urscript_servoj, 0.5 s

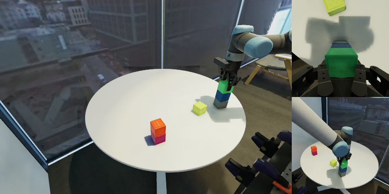R joints -215 -68 112 -134 -90 -101, 519 -204 141, 0 0 -100, 91 -41 0, 42. Camera 194 535 569, 69 -44 -57, -57 -82 -5
servoj([-3.7601, -1.1881, 1.9540, -2.3341, -1.5714, -1.7630])
rq_move(130)

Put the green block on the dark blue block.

servoj([-3.7573, -1.2201, 1.9378, -2.2861, -1.5714, -1.7649])
rq_move(0)
